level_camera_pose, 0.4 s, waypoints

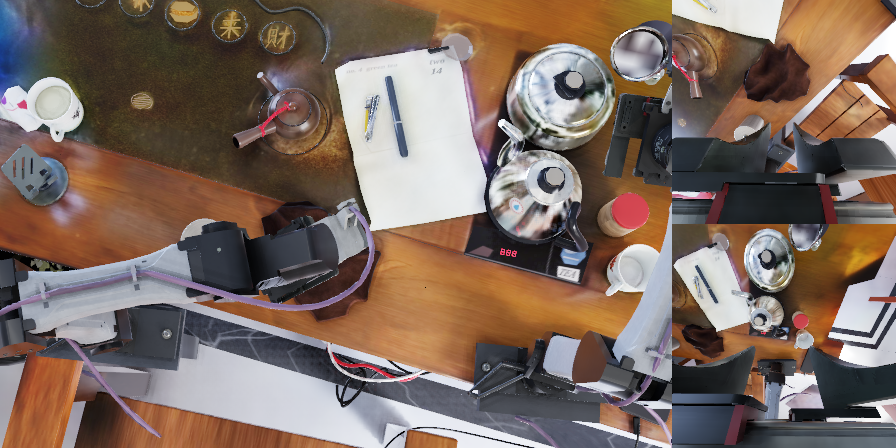R 397 1039 276, 5 89 45, 99 1 -13, 87. L -62 1165 152, 38 91 20, 44 1 -90, 35. Camera 1354, 0 98 18, 100 0 0
R599760319505589545599501487087 L484791288538591520544501410035

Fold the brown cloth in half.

L501815275538592511525501403030
